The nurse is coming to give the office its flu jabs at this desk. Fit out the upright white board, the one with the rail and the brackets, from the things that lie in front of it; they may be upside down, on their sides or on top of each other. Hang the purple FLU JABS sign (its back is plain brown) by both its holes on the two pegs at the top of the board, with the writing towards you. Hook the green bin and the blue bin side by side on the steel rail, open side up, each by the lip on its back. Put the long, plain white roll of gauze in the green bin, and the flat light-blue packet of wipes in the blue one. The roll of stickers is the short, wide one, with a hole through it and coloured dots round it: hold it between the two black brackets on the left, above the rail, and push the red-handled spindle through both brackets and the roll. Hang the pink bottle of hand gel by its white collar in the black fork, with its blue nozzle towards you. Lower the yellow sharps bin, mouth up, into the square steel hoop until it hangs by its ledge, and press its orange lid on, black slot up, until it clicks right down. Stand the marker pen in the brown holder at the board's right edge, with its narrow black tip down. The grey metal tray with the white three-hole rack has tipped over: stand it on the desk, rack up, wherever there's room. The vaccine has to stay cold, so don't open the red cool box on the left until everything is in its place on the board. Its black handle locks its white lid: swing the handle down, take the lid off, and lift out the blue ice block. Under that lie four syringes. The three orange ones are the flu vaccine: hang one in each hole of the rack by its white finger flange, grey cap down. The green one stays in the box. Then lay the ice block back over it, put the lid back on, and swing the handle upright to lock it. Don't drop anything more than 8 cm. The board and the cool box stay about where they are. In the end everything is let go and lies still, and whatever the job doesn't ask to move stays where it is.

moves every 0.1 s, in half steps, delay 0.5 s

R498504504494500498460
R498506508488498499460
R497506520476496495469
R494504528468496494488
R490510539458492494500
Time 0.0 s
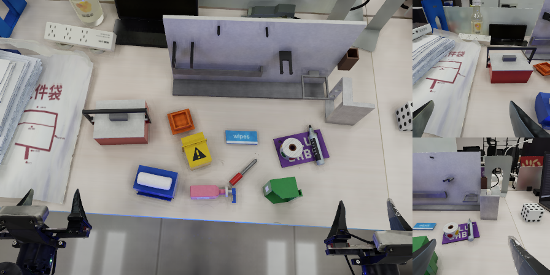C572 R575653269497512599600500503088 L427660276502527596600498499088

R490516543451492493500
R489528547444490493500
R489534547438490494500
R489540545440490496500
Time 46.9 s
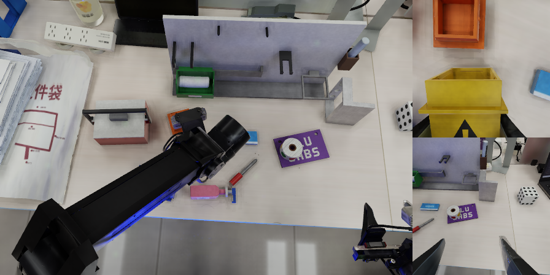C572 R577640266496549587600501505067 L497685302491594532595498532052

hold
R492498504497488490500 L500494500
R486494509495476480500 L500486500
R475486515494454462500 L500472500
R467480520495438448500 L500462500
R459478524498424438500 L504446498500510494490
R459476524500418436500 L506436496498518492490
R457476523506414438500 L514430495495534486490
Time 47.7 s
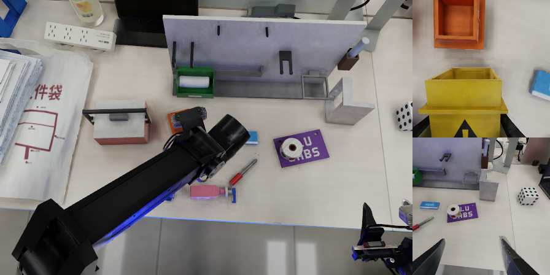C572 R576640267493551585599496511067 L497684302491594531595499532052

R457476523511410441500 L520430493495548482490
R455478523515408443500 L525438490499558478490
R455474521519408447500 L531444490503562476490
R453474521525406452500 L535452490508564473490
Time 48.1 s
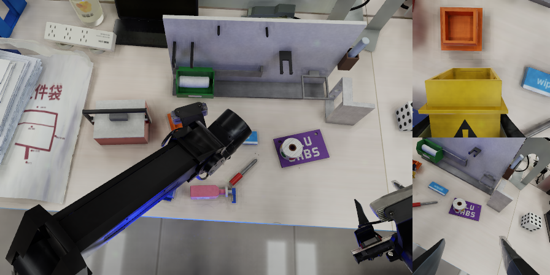C572 R571637272477559577579465550067 L498676302495595531596497527052

R451476519527404456500 L537458490512566473490
R449478519534404462500 L540458492518566473490
R447478519538406466500 L542458494522564473490
R443480519542408471500 L540460494528562472490
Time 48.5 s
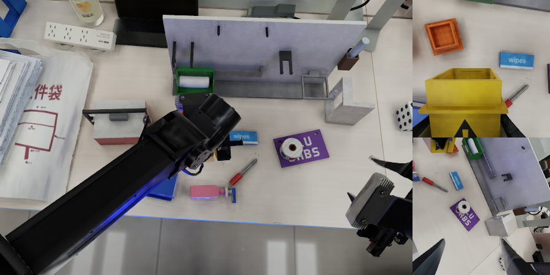C572 R565632277459565564526441576067 L501665301516595527599484496052

R441482521545408477500 L540460494530562472490
R439490520545416483500 L540458494535560474490
R437498518543426489500 L540458494537558474490
R437508516534444494500 L538458492541556474490
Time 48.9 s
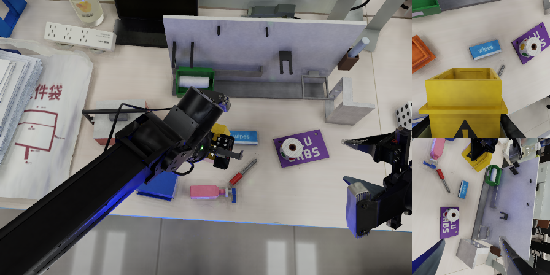C572 R557628284443567548467428561067 L507658299540589523586472458052

R437514518528456496500 L538456492542556471490
R447518513518474499500 L534458492541550474490
R455516511510486501500 L530460492537542476490
R470512504502494502500 L520468495527528482490
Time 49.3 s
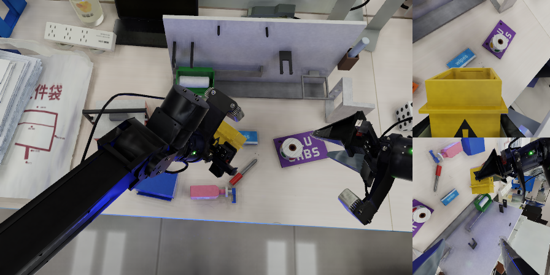C572 R547627290430563532437423514067 L513653297559578520562472426052

R484510501 L516474495517518487490
R494506498 L510480497510510491490
R498502496 L508484498506508492490
R500502496 L508486498504506494490
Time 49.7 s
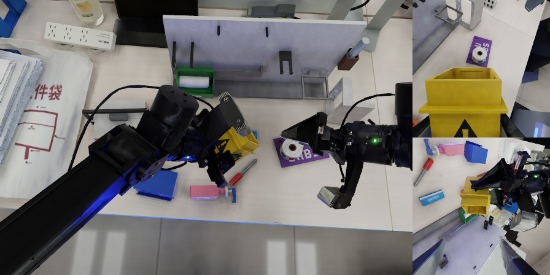C572 R536631294425561526435424490067 L517648295574565516534484407052

R500502496 L508486498502504494490
R500502496 L508486498502504494490
R500502496 L506488498502502494490
R500500496 L504490498
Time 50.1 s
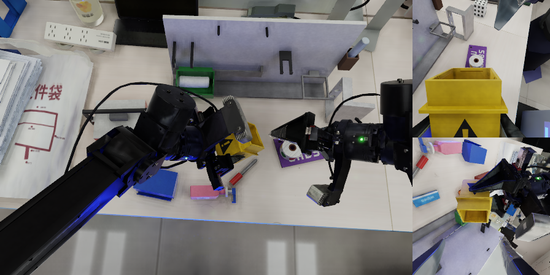C572 R535632294425560526436424489067 L518647295577562515528489405052

L502494500
hold
hold
hold
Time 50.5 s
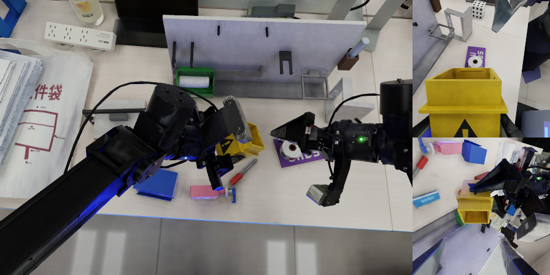C572 R535632294425561526436424490067 L519646295578561514526489404052

R490502503
R482506503502500502500
R473514510
R469518514
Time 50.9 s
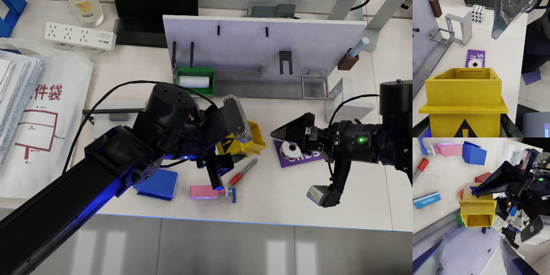C572 R535632294425561525435424491067 L519645295579560515526489404052

R467518516
R471522516502500500500
R481516513
R489510511
R494504506
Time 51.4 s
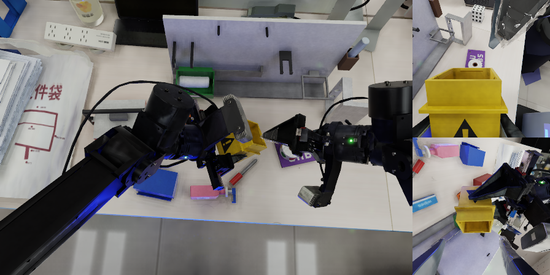C572 R530634294424560525436424490067 L519645295579560515526489404052

R498502504
hold
hold
hold
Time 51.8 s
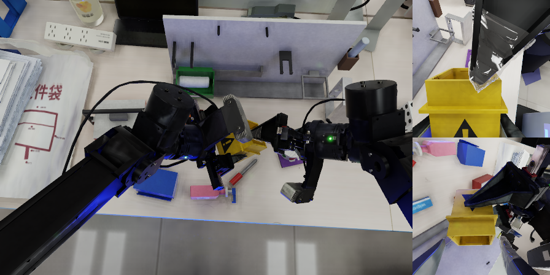C572 R525637296424560524436423490067 L519645295579560515526489404052

hold
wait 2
R500502500500500500473
R500502500500500500473
R500500500500500500484
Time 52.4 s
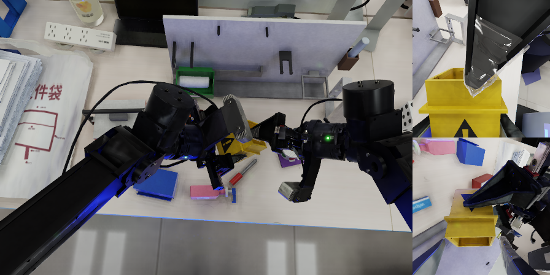C572 R525637296424560525436424490067 L519645295579560515526489404052

R500500500500500502490
R500500500500500502490
R500498500500500500490
hold
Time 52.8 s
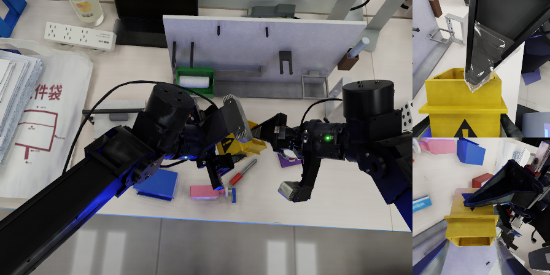C572 R525638297424560525436424490052 L519645295579560515526489404052

hold
hold
hold
L500500500502502500516
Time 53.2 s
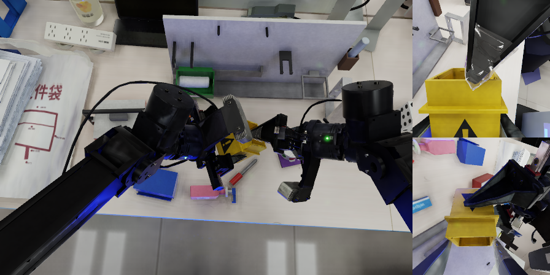C572 R525638296424560525436423490052 L519645295579560515526489404052

L500500500500500500516
L492496498500500500511
L486492497
R502500500 L470482494
R506500502502502498490 L457474488
R531502508507508484490 L437468484500492504500
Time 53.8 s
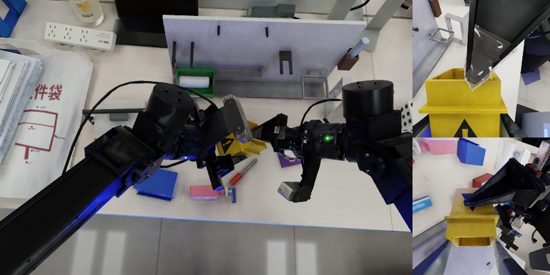C572 R525638296424560525436424490052 L519645295579559514526489404065

R555502519512514469490 L423466480500486504500
R590502539517520449490 L401472478500472504500
R611502552520524437490 L382480477500462506500
R620510569518524429490 L370494474502450506500
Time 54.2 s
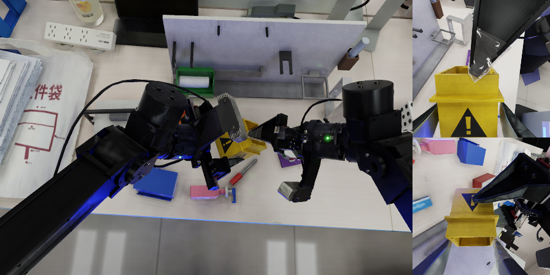C572 R525638297424560525436424490052 L515641295580559515526489404066

R619516579512522429490 L364504474502444504500
R607522588506518436490 L362514476502440504500
R597524590505514442490 L362516478504436502500
R575532586503510454490 L362522474504436502500
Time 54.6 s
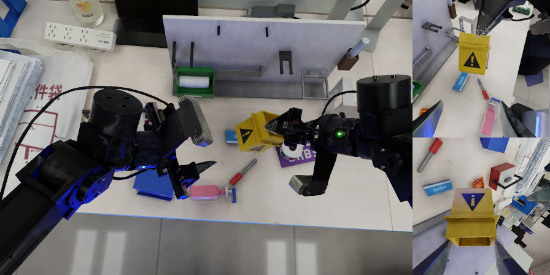C572 R540637303446574540417445492052 L498634290576559527539491409066

R559536581502508462490 L360524474504434502500
R538536568500506474490 L362526474504434502500
R527536556501504482490 L362526472504434500500
R516530539501502490490 L380524475504444500500
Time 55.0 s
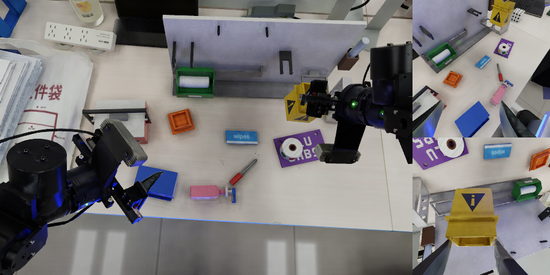C572 R559640320484586549402482500052 L472634284561557555569495428066

R512526531504502494490 L400522476502452500500
R509514519 L437518484500470500500
R507506514 L461514490498480502500
R506502506 L482510495498492502500
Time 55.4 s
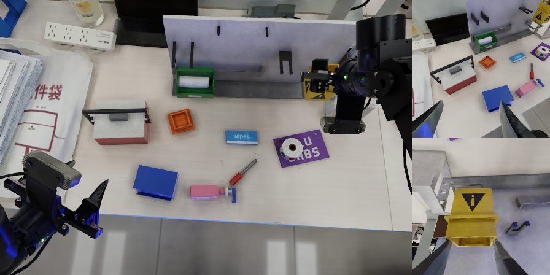C572 R566648333500588548400498503052 L447636279534553578592498461066

R506500504 L490508497496494502500
R508500502 L494508498
R508500502 L494508500
R506500502 L494506500
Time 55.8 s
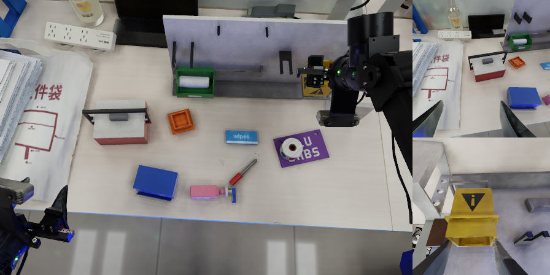C572 R566651337501587549400499504052 L434638275517550585598498482066

R506500502 L494506500
L496504500
L498504500
hold
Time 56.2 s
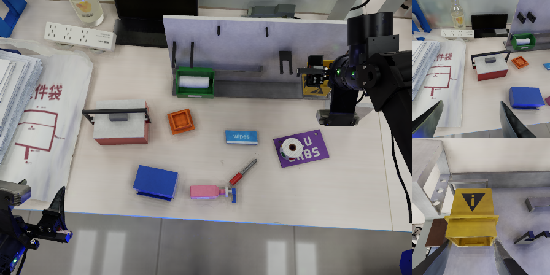C572 R567651337501587549400499504052 L433638275516550585598498483066

hold
hold
R502506500
R504512500
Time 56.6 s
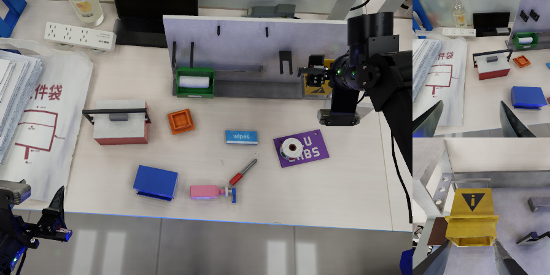C572 R567651337503587550400501504052 L432639275514551585599499485066

R504514500500500498490
R502504502
hold
hold
hold
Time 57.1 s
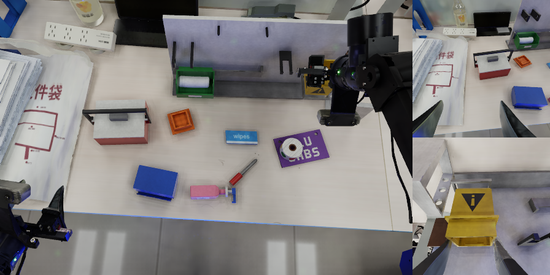C572 R568653337503587549400501504052 L432639275514551585599499485066

hold
hold
R500504500
R500510500
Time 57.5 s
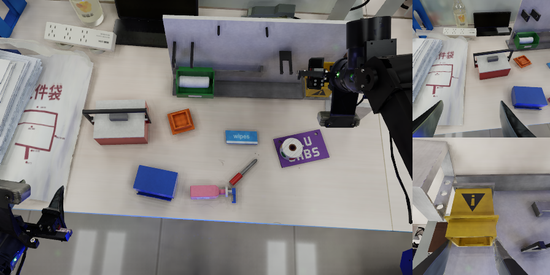C572 R568654337504587549400502504052 L432639275514551585599499485066

R500516498
R500514498
R500512498
R500512498
R498512498
R500512498
R500514498
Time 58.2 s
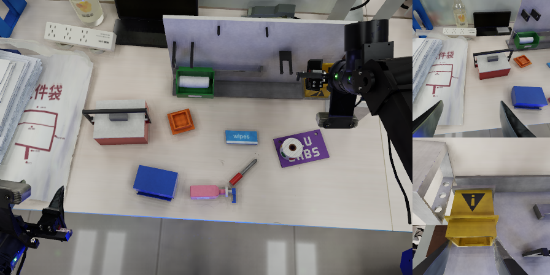C572 R568657337504587550400502504052 L432639275514551585599499485066

R500514498
R500514498
R500514498
R500512498
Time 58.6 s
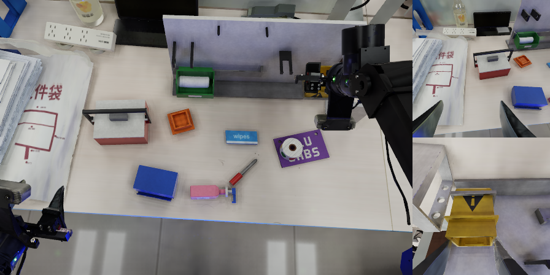C572 R568659337504587550400502504052 L432639275514551585599499485066

R500514498
R500516498
R500518498
R500518500
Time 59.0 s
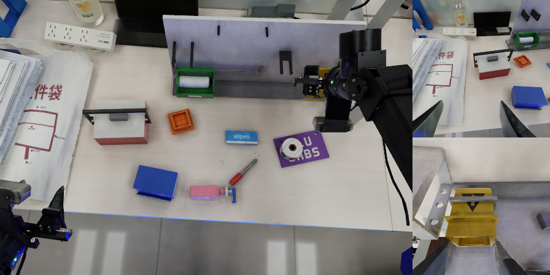C572 R568662337504587550400502504052 L432639275514551585599499485066

R500518500
R498518498
R498514498
R500508498
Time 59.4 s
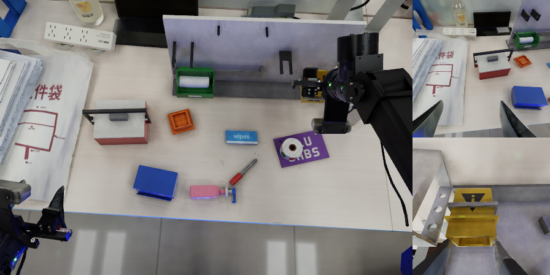C572 R568664337504586550400502504052 L432639275514551585599499485066

R500506498
R500506498
R500506498
R500506498
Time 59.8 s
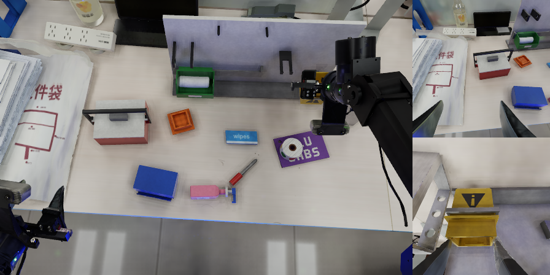C572 R568666337504586550400502504052 L432639275514551585599499485066

R500504500
hold
hold
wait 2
R500500498500500500514
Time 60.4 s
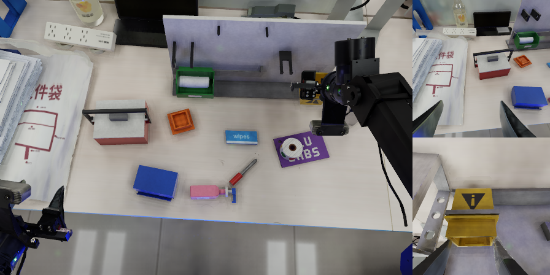C572 R568666337504587550400502504052 L432639275514551585599499485066

R500500498500500500512
R500494494500500500508 L502502502500500498500
R500488492 L506502504498500496500
R501472482 L517506511494496494500
R498456474 L525508517492494494500
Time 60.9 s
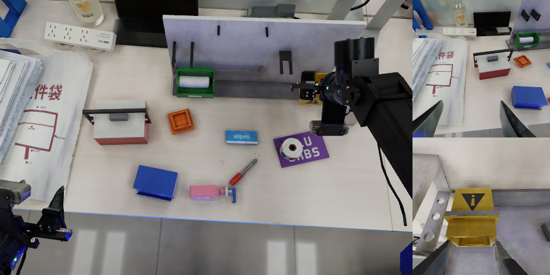C572 R568666337504587550400502504054 L432639275514551585599499485066

R500442464502508506500 L531508522490490493500
R499440456503516512500 L537508524489488491500
R503442444506536526500 L546510529487484491500
R502446436508552538500 L552512531485482491500
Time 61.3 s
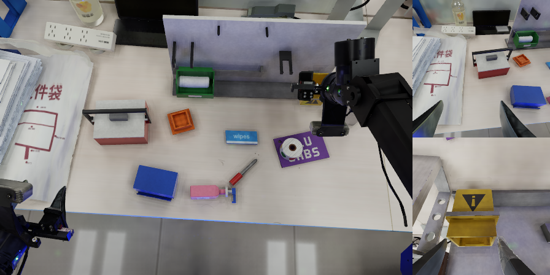C572 R568665336504587549400502504062 L434641276515554583599497484066

R504456432513568549500 L560514537485480491500
R506466430515576557500 L566516536485478491500
R508474433516578563500 L570516540488478493500
R508476437518578567500 L572518540488476497500
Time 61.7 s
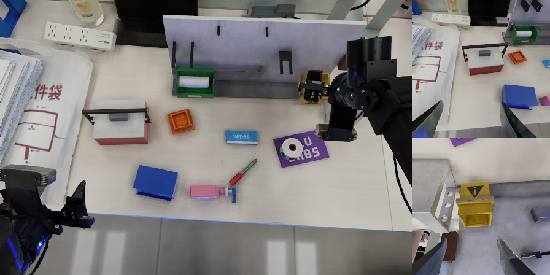C572 R569654329503586552401495514062 L442645279514562577599492489066

R508482437518578569500 L572520540490478499500
R508484439518576571500 L572524540492478500500
R508486439518574573500 L568526540494478504500
R508488439516572575500 L568528540496480506500
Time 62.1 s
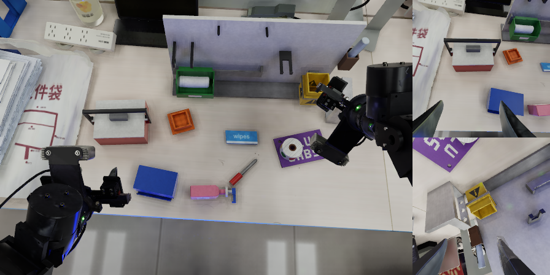C572 R570647314502582557423465553062 L456650286508571570599488500066

R508490439517570577500 L563528542500482508500
R510490439517570577500 L561530543502482508500
R510490439517568579500 L551530543504484508500
R510492439517566581500 L545532543504486508500
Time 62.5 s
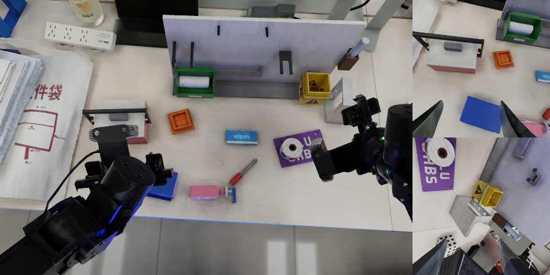C572 R572645301500576565475437573062 L471655294499576565599490512066

R508492439517562583500 L533530542506490508500
R508492439515560585500 L522528541506492508500
R508494439515558585500 L512526539506494506500
R508496437513554585500 L504524538508494504500
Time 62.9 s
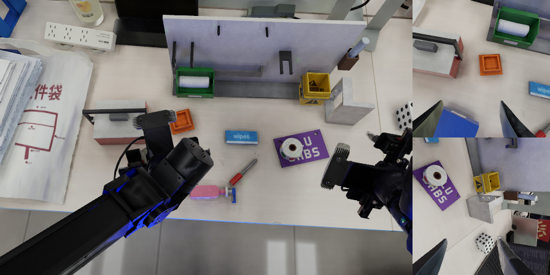C572 R575644288498568573537432564062 L484663302490576565598494521066

R507498446511546578500 L496518532506496504500
R503498454510538568500 L492512529504498504500
R498502470507524546500 L493504520
R497500484504514530500 L495500514
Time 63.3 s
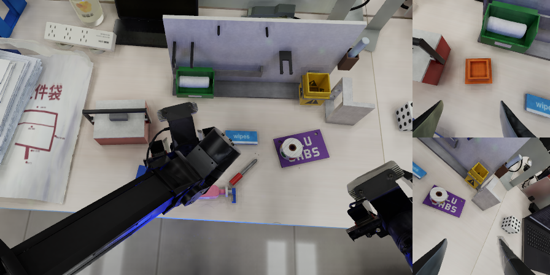C572 R577642276497558581585458533062 L491670309485574565597497525066

R498502496501506516500 L496496506
R498500500500502508500 L498494504
R496502502 L496496504
R496500502 L496496502
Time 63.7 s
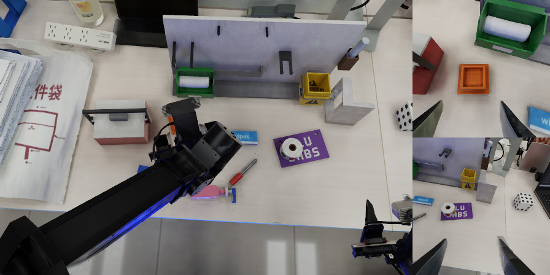C572 R578640266497550586600494507062 L490674313483573566596498527066

L496496502
L496496502
L496496502
L498496502
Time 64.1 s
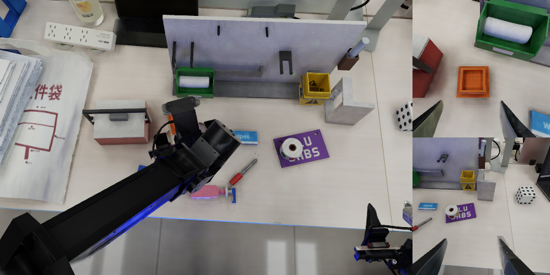C572 R578640266497550587600500504062 L490674314483573566596498527066

hold
hold
hold
hold
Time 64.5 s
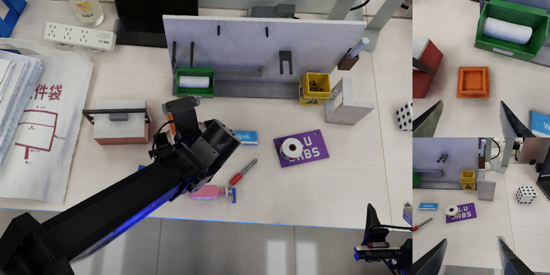C572 R578640266497550587600500504062 L490674314483573567596498527066

L496506506
L495514514
L494526526
L492536535502500500500
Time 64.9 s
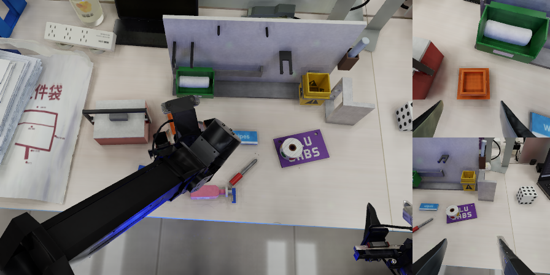C572 R578640266496550587600501504062 L490674314483572567596498527066

L494538536
L496536536
L502526526
L503516518
L506506508
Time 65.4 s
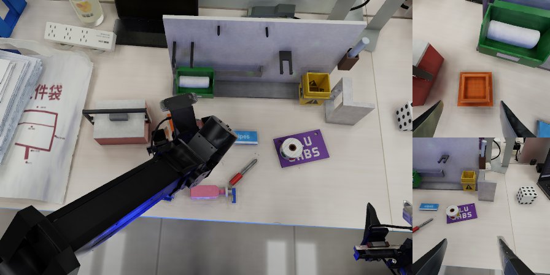C572 R578640266496550587600501504062 L487678318481572567596500528066

L506504502
L506504500
L506504500
L506504500
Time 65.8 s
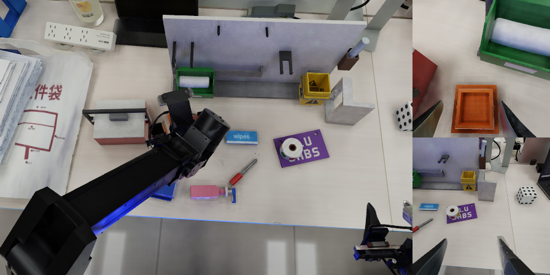C572 R578640266496550587600501504062 L485683323480571567596500528066

L506504500
L504504500
L502504500
hold
hold
